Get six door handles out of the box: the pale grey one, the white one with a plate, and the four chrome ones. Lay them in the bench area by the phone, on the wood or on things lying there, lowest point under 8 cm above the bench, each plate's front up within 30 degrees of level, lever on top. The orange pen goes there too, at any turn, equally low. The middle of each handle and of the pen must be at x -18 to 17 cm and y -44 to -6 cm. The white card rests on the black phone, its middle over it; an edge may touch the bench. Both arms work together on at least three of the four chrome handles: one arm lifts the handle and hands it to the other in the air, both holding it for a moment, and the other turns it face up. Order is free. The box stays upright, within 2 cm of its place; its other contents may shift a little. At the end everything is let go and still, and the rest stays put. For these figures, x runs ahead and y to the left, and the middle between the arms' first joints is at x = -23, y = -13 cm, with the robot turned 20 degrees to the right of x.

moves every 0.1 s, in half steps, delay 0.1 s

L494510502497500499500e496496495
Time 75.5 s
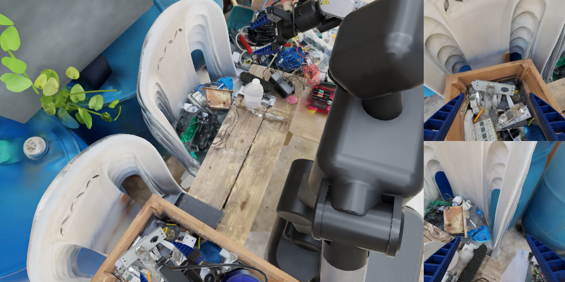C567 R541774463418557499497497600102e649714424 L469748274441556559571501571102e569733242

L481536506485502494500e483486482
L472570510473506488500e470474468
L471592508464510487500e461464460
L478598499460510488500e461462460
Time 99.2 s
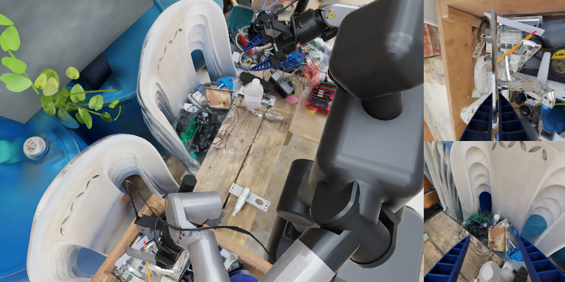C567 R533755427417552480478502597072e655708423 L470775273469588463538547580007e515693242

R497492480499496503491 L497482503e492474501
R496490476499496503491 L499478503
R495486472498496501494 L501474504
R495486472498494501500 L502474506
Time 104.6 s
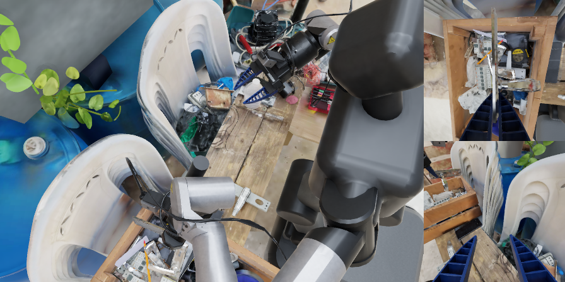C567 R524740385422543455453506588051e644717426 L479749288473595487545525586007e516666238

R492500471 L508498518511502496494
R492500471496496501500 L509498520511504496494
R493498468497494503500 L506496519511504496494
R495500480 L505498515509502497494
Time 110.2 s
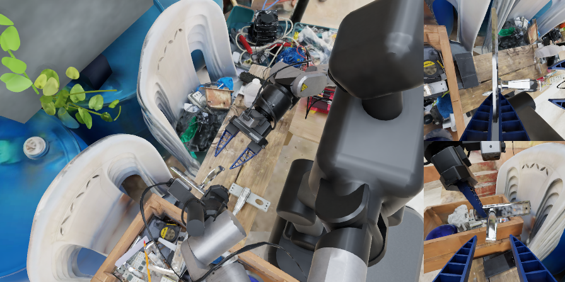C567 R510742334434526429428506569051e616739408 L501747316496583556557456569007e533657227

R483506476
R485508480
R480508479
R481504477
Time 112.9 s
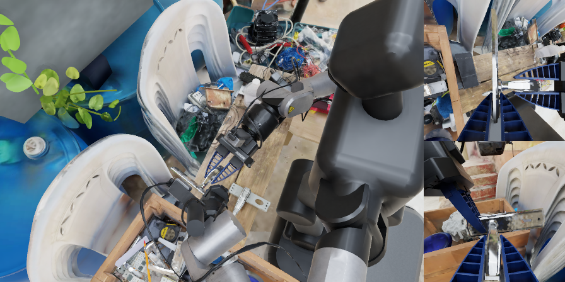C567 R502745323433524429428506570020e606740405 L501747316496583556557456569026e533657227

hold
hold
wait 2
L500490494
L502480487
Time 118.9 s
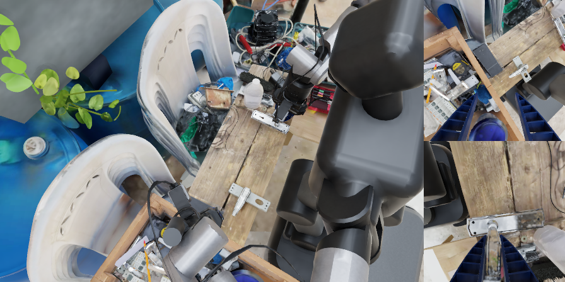C567 R567805400486598487417496556020e622707445 L493752297502594535592484536058e531659228

L452600453465576521500e433572533
L453596455465572516500e441572537
L455586462468564511500e450568538
L466572467473552507500e461558534
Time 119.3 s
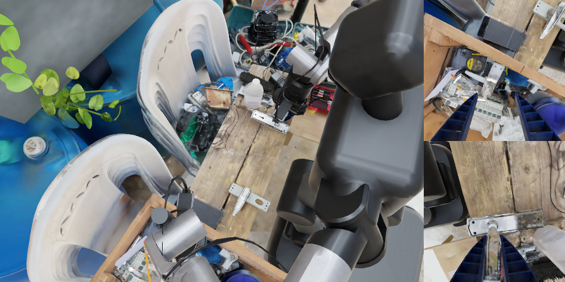C567 R567805400486598487417496556020e622707445 L483771288502600509599500485058e519672235

L473552476479540505500e475544526
L484532484486524503500e486528515
L494514496496508501500e494512506
hold
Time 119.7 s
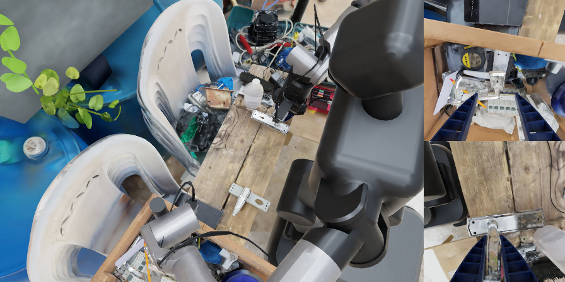C567 R567805400486598487417496556020e622707445 L479778284500600499594499466058e515679239

hold
hold
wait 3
R500504500 L502512499
R500508500 L501524497
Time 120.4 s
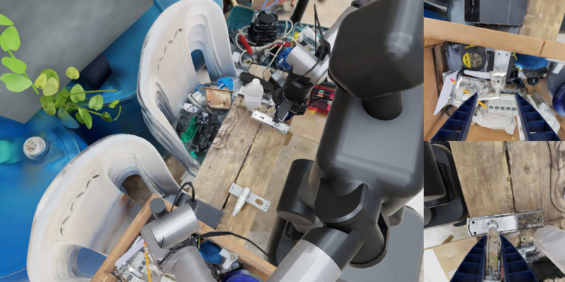C567 R567805400486598487418496556020e622707445 L479779284499600499594500466058e515680239

R500508500 L504524499
R500508500 L504524499
R500508500 L502528499
R502510499 L503532497
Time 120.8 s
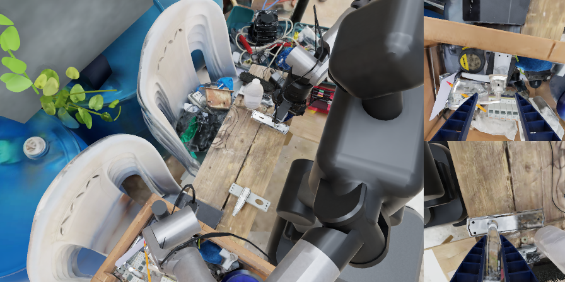C567 R567807400486598488418496556020e622708445 L479784284499600499594500466058e515682239

R501508497 L503526497
R501510497 L504526499
R499512498 L502528499
R502512499 L504530499
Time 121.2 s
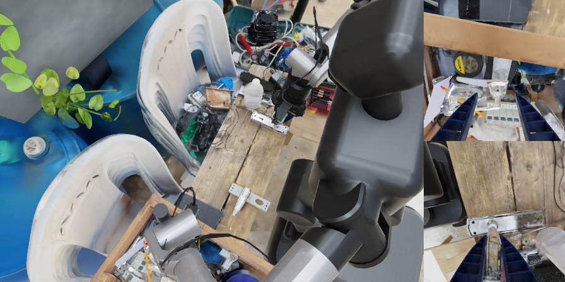C567 R567809400486598488418496556020e622709444 L479789284499600499594500466058e514685240

R502508499 L502522499
R502512499 L502524499
R499516498500502500490 L502528499
R502512499 L504520499
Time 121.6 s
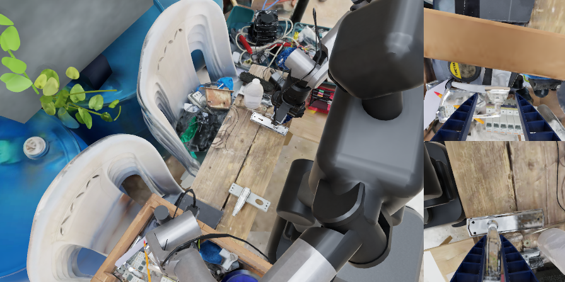C567 R567811401486598488418495557020e622710443 L479794283499600499594500466058e514687241

R501508497 L502516499
R502510499 L500516500
R501508497500500500524 L502512499502500499460e495496504
R502502499500500500524 L502504499502500499460e497492503
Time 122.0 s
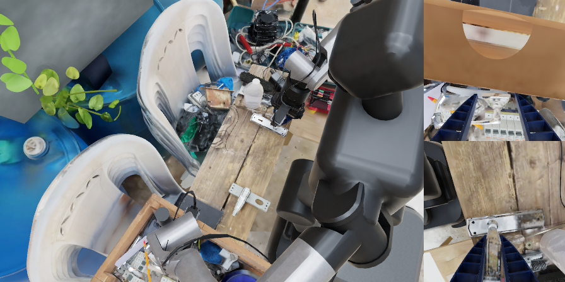C567 R567813400486598488418495557023e622711443 L478796284498600500594502466045e514689242

R502500499500500500520 L509504497499500498460
L509504497497500499466
L508504497497500499466
L508504497499500498466
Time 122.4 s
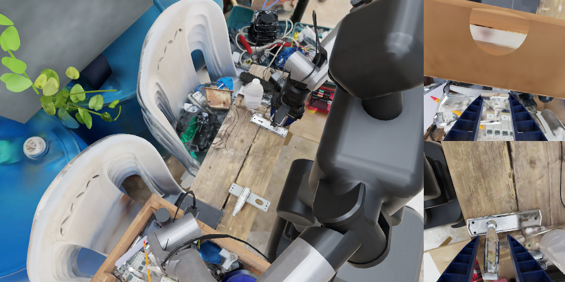C567 R567813400486598488418495557043e622711443 L479796284498600500594502466036e513688242

L508504497
R503488501 L508498497
R505476502 L508494497
R503470503 L506490498
R501482502 L502492499
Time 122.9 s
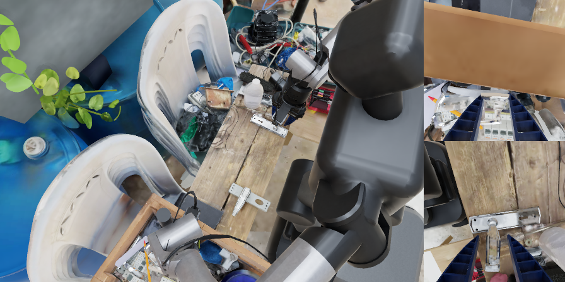C567 R568810401486598488418495557043e622709444 L480796283499600500594501466036e514687242

R497482499501498502500 L498488501
R497474499 L498486501
R495470498501496502500 L496482501
R493470498 L496482501
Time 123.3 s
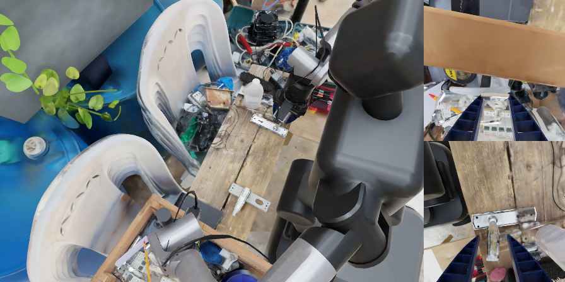C567 R568805400486598488417495556043e622707445 L480794283499600500594500466036e514686241

R493472498499496503500 L495484504
R474454486500488506500 L496468501
R459434472501480508500 L497452503
R433426453498470513505 L494438502
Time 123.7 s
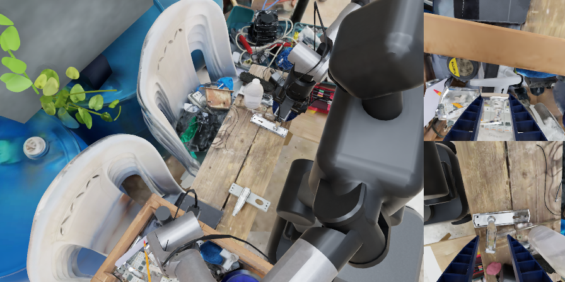C567 R564796397484598487413493549043e619705447 L480788283500600499594500466036e515682240

R422432444500466517505 L496432506
R413434439500464519506 L494424506
R416434434500462517500 L495422510
R415434436500462517505e398492499 L496418512
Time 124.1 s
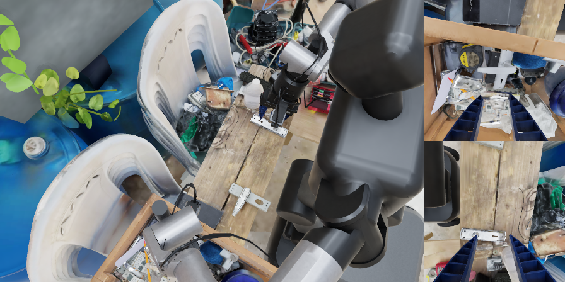C567 R548783386478596482405483526050e605707446 L481774284500600499594500466036e516675238

R415434436500462519500e394478498 L496416514
R419438443502462518505 L496422514
R424440444501464516500 L496430514
R433450453503470514500 L498440513
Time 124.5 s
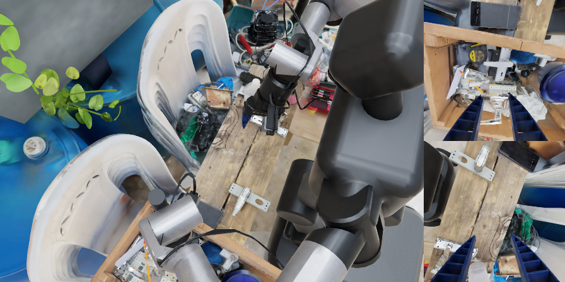C567 R533771374473593476404472500056e588704445 L481759286500600499594500466036e518669237

R442456461502476512500e430458492 L496444512
R468476479500488506500e458460500 L496468508
R487492498 L495488504
hold
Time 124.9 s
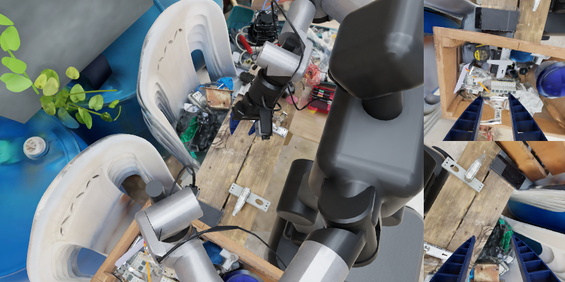C567 R526766369470592473406467490056e578700443 L481752287499600500594501466036e518667237

hold
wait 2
R497500499501494504500 L496496508500492500490
R492498496503486509500 L494496515499482503490
R489496493505480513500 L491494524499472504490
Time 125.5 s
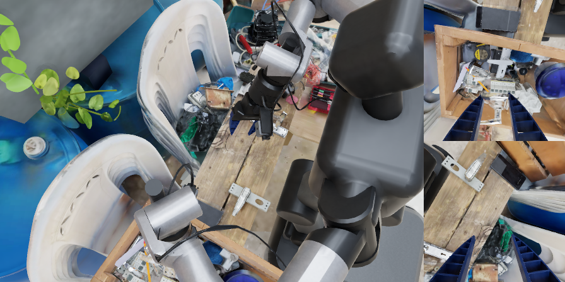C567 R525766368469591473408464485056e578699444 L480752288499600499596501473036e517667238

R490496491505478515500e491478505 L490494527499468504490
R488496489505476515500e489476506 L488494527501468504490
R489496491508474516500 L488494527499466504490
R492496494506484511500 L491494518499478503490
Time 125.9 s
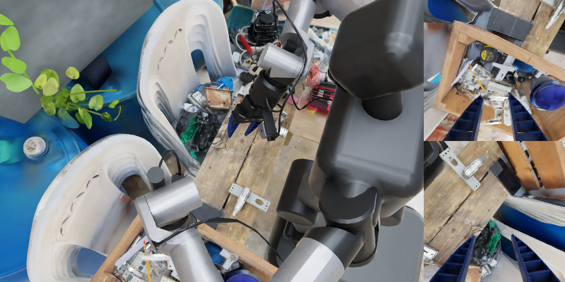C567 R522765366463588471417455468056e578697444 L478751293496600498600504499036e514668241

R493496492506484511500 L492496520501480502490
R488494489506476517500 L491494522499468503490
R494496489504482511500 L492496520499478503490
R494498494504484511500 L492496520501478504490
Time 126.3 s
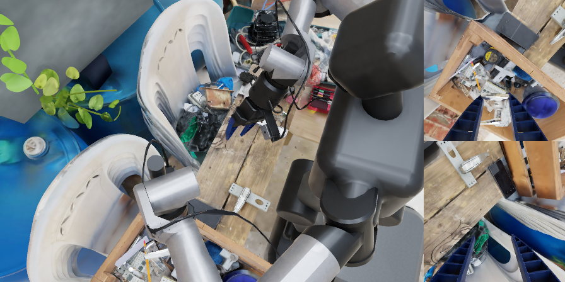C567 R521764365460586469425450457056e578696445 L476750298495600497599505515036e511670244

R488496489506476517500 L493496522499466504490
R488496489506472517500 L496496527499464504490
R490498489508472516500 L498496524501464504490
R485496493508474518500 L501498521501464504490
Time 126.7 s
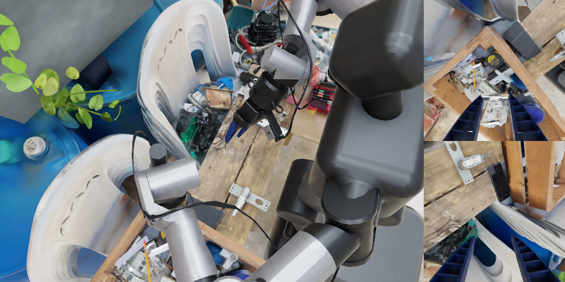C567 R518763362456583465442444441056e579695445 L475749302493600496591508541036e509670248

R486496490506474519500 L503498520500464506490
R485496493506474519500 L505500521500464506490
R487498492508474516500 L507500521502464506490
R484496491508474518500 L506500519502464506490
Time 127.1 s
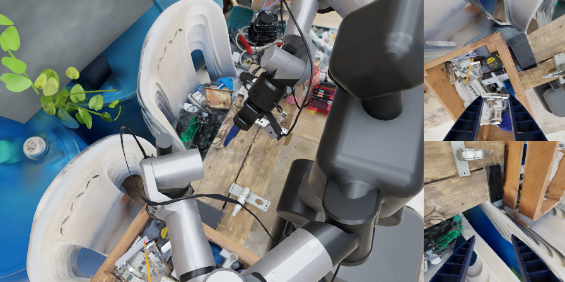C567 R515762360452578460462441429056e579694446 L476748306490599495575511565036e507671251

R484496491506472519500 L506498519499464504490
R485498493508474518500 L507500521501464504490
R484498495511476520500 L507500521502464506490
R486496490510476522500 L507502521502462506490
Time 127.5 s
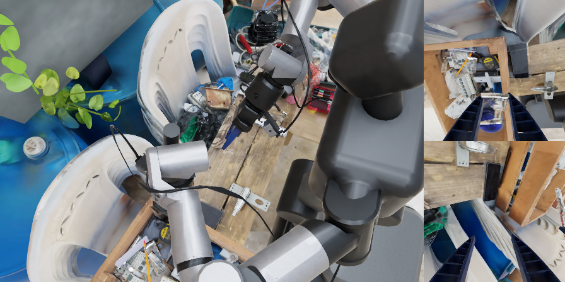C567 R512761358450574455486442420056e579693447 L477748310488599493554513584036e505672255

R486496490510478522500 L508504523502464506490
R486498490512480521500 L508506523503464508490
R486498490514480523500 L510506522503464508490
R487496487512480523500 L510508524504466505490
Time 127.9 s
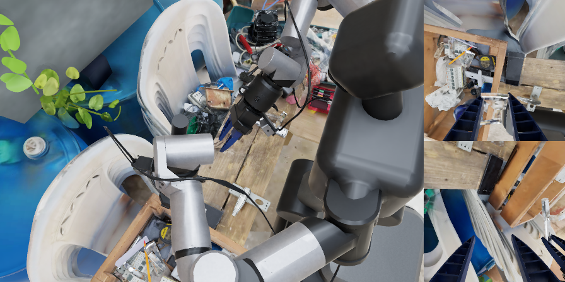C567 R509760356445569453508448415056e579693446 L479749315485598491527513595036e503673259

R487496487512480523500 L510508522504464507490
R487498487512480523500 L508508523503464508490e492492526
R487498487512480523500 L510506522502464506490e491490529
R488498489512480523500 L508506523504464507490
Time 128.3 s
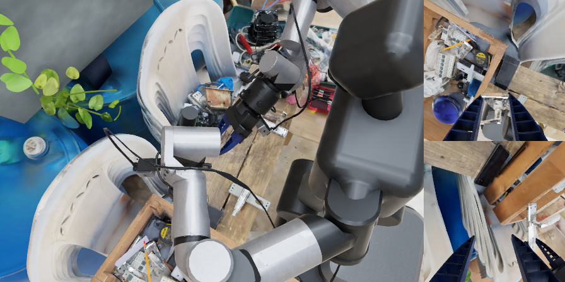C567 R506759353440563451529460413056e579695446 L480750320483598490499510599036e501674264

R488498489512480523500e511526496 L508510523504464507490
R488500489512482521500e515530495 L508512523504466507490
R486496490509484520500 L507512521504468507490
R489496493507488514500 L504510511501480504490
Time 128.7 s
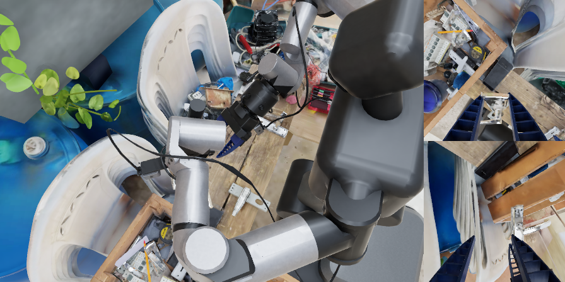C567 R503758351438558447547474416056e580699445 L482752324480597489472505596036e500675269

R492498494506490513500 L504510511501482504490
R491498492509488514500e515526495 L504510511504478505490e498492518
R491498492509488514500e519530494 L506512513504478505490e498490518
R492496496501494508500 L503506508501486504490
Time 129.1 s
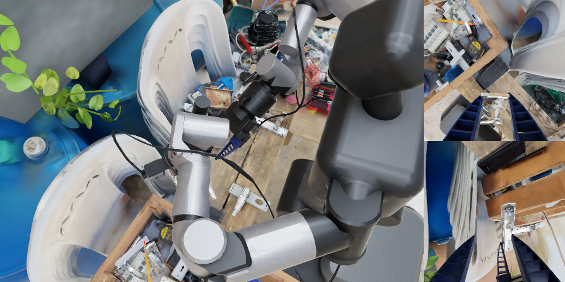C567 R502758350437555445556484419056e581701444 L483754327479597488458502591036e499675272

R492496496503494508500 L503506509501490502490
R492498496506492511500 L501506510501484504490
R494496494506492513500e513520494 L503508509501484504490
R494500496505492509500e517524494 L503508508503486503490
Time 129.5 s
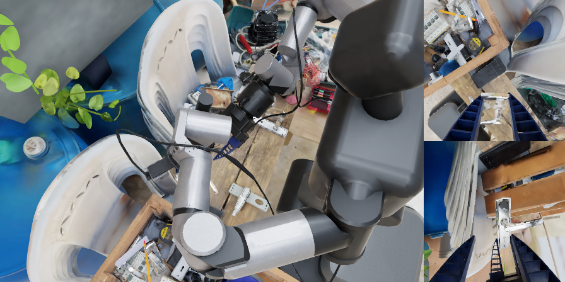C567 R501758349436553444562491422056e582703444 L483755329478597487449500586036e499675274

R492498496502494506500 L502508506503488503490
R491496499503496508500 L504508505501488502490
R494496496503494509500 L504508507501488502490e499492515
R496498495503494509500 L503508508501488502490e498490513
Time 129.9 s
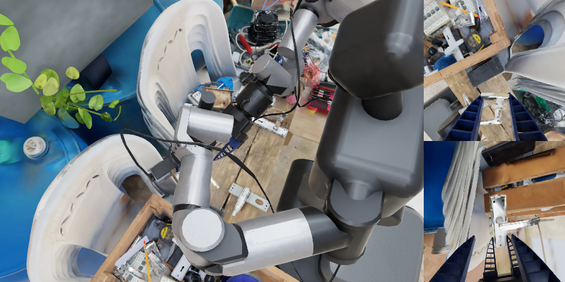C567 R499757348436550442565496424056e584706443 L484756330478596486441498581036e499676276

R495498498504494507500e511518494 L503506508501488504490
R496500495504494507500e513520494 L503506508503488503490
R493496498500498506500 L502504506501494502490
R495498498502496506500 L504506505501492502490
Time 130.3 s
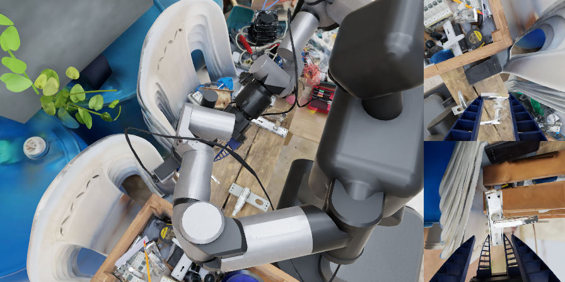C567 R499757347436549441568501427056e585708442 L484757332477596486435495576036e499675279

R493496498503494508500 L504506505501488502490
R494496496505492509500 L502506506501488502490
R495500498504494507500e507512496 L502506506501490502490
Re509514495 L501504502
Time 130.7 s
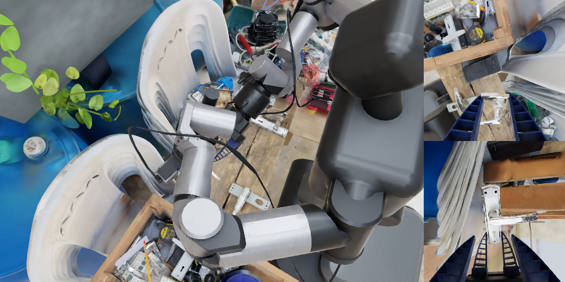C567 R498757347437548439572508431056e585708442 L484758333476596485429493570036e498676280

hold
hold
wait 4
R490504491501502502500
R481510481503502503500
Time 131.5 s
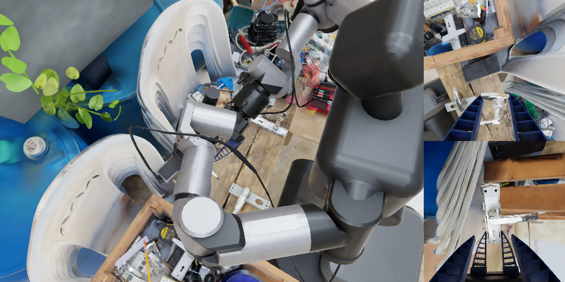C567 R497757346436547439571508430056e585711440 L484758333476596485429493570036e498676281

R474516473504502505500
R469516472506502504500
R483510481
R484508484503502503500e503534472
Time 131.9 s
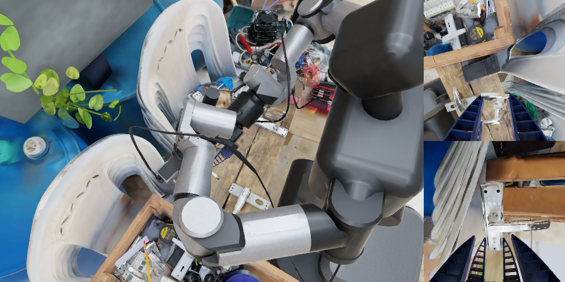C567 R492759341434547441570511429056e582716435 L484758333476596485429493570036e498676281

R482512483e506538468
R481512481
R489508491501502502500
R491506492
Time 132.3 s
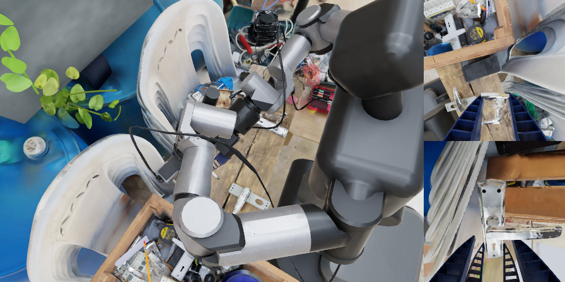C567 R489761338432546443569513429056e581721430 L484758333476596485429493570036e498676281

R491508492
R489506493
R491504492e503516484
R496504493e507516485
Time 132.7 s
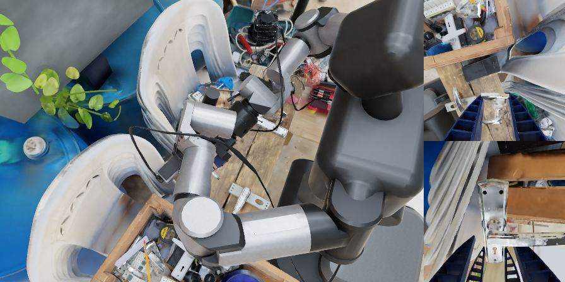C567 R487762336432546443569514429056e581722428 L484758333476596485429493570036e498676281

R495504498
R493506498
R492506494
R496502495
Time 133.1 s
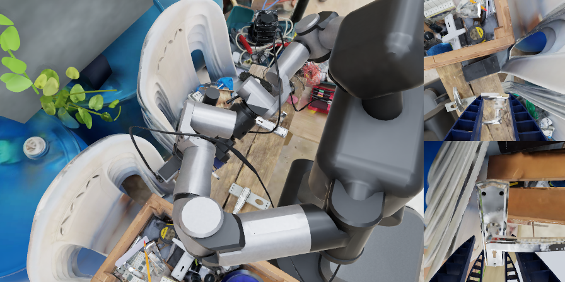C567 R486764336432546443569513429056e581724426 L484758333476596485429493570036e498676281

R499500496500500500460
R501500497500500500460e504506494
R502500499502500499460
R501500502502500499465
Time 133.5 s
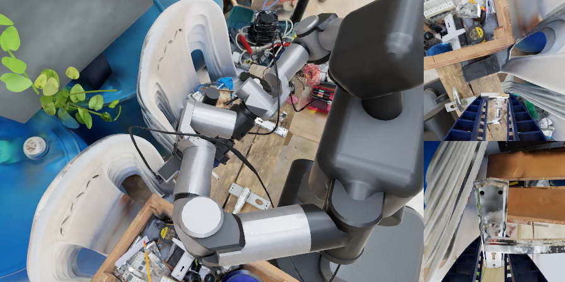C567 R486764335432546443569513429035e581725425 L484758333476596485429493570036e498676281

R500500500501500502465
R500502500501500502465
hold
hold
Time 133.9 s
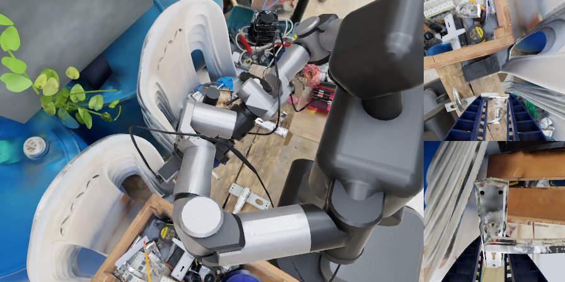C567 R486764335432546443569513428035e582725425 L484758333476596485429493570036e498676281

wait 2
L500500500500500500521
L500500500500500500521
L500500500500500500518
R501496497
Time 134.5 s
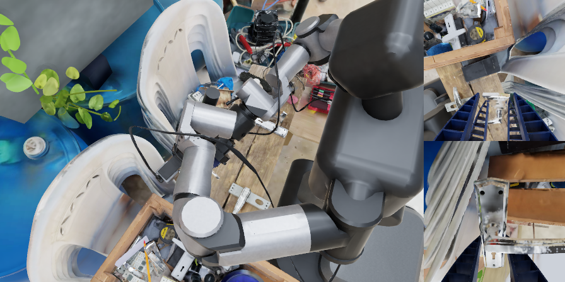C567 R486764336432546444568514428035e582725425 L484758333476596485429493570055e498676281

R499496498
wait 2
L505488502
L508476504
L505460502503504501500
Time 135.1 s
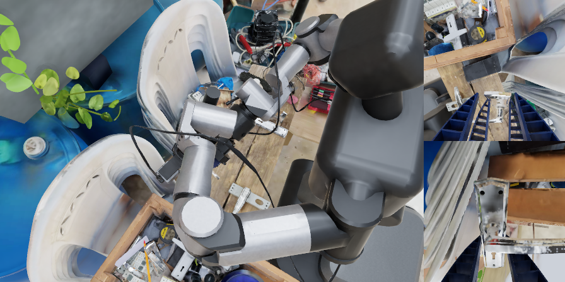C567 R485764336432546444568514429035e581725425 L485756333477596484429494570056e499675280

L501454497503506501500
L494448481502514499500
L489444468502520499500e510452450
L478442448503524501493e519448426
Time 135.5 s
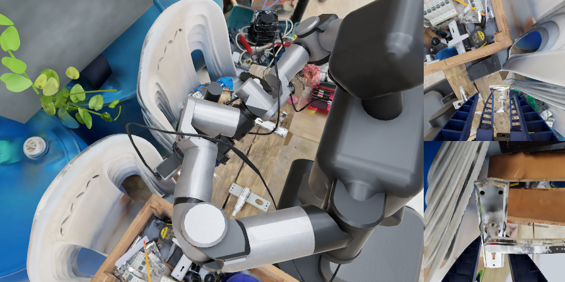C567 R485764336432546444568514429035e581725425 L485746329476596488435494576056e500669273

L472444438503530501493
L470448432504530501491
L472450438504528501495
L477458445504524501495
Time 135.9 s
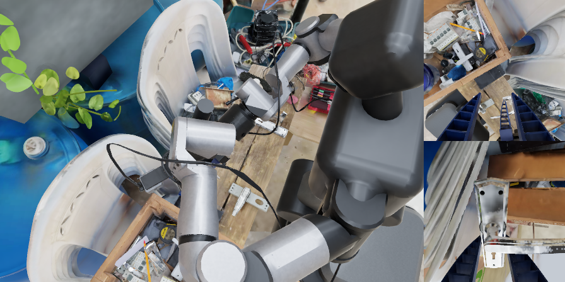C567 R485764335432546444569514429035e581725425 L479735316474596495454492589045e506661258

L481466456504520501500
L490482476503510501500
L497494492
hold
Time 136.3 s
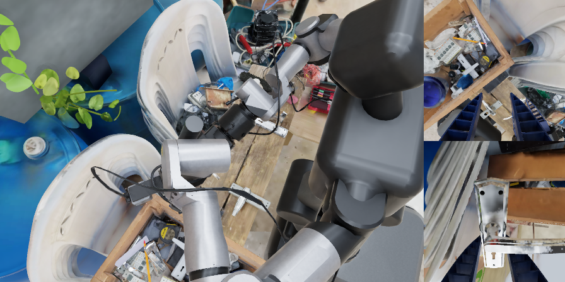C567 R485764335432546444569514429035e581725425 L477731310473596499462491592043e511659249

hold
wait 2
R512520504504498494490e498496505
R542570517519494481490e496488512
R584630541536490464490e493478522
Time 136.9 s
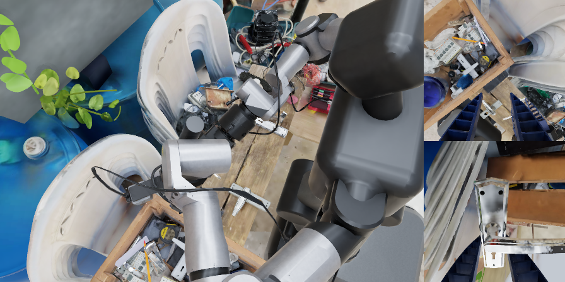C567 R489770337436553445571514430035e581723426 L477731310473596499462491592043e511659249

R626668573551486451490e491470529
R662676607559482444490e492466532
R680658637562480441490e495464534
R677622647557482445490e495466529
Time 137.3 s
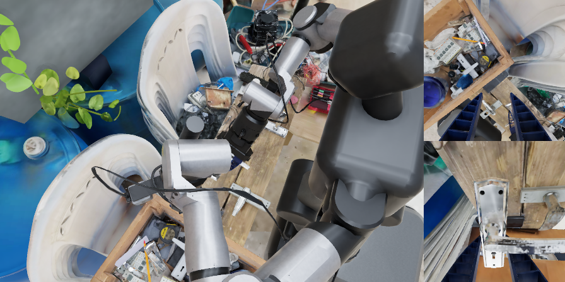C567 R521804357470590468583508444035e580718432 L477731310473596499462491592043e511659249

R648578631546484455490e496470525
R596540588528490471490e497480516
R536514538511496488490e498492505
R507504508
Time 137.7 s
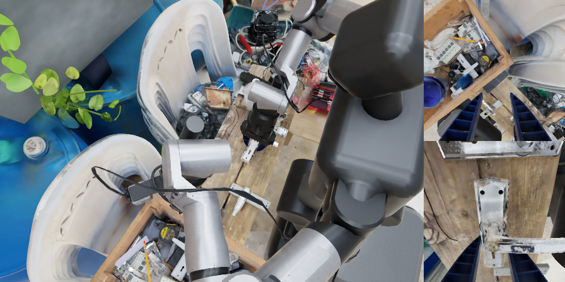C567 R542814375493599487587500451035e579714435 L477731310473596499462491592043e511659249

hold
hold
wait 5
L496506501e498502501
L489518498501502502500e501510496
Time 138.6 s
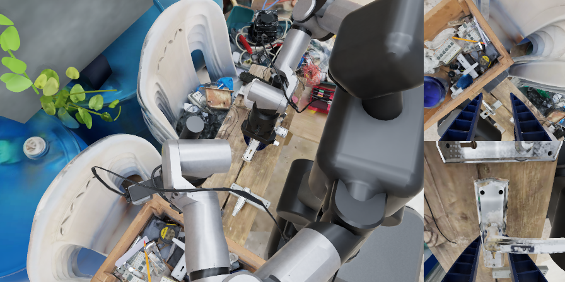C567 R541815375493599487587500451035e579713435 L476731310473596499463490592043e511659248

L476538491504506505500e504518486
L467558484504508507500e507526477
L464574474503512508500e511532471
L465586466503516509500e516536467
